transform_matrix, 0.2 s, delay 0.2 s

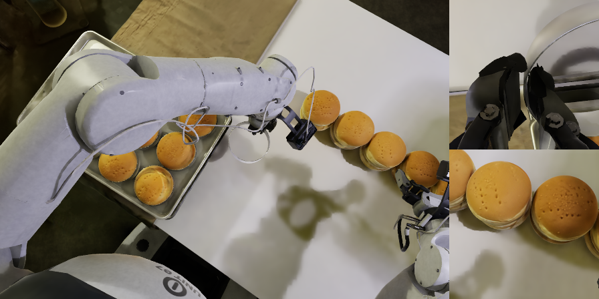R 563 -348 173, 79 20 -58, 26 -97 2, 120. L 488 38 97, -1 -8 -100, -99 10 0, 2. Camera 238 -7 904, 18 11 -98, 54 -84 0
right matrix: 0.559 0.256 0.789 0.563 0.163 -0.967 0.198 -0.348 0.813 0.018 -0.582 0.173; gripper: 0.120
left matrix: -0.103 -0.995 -0.009 0.488 -0.992 0.104 -0.078 0.038 0.079 0.001 -0.997 0.097; gripper: 0.002

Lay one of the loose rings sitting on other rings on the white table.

left matrix: -0.009 -1.000 0.001 0.492 -0.996 0.009 -0.086 -0.010 0.086 -0.002 -0.996 0.054; gripper: 0.000
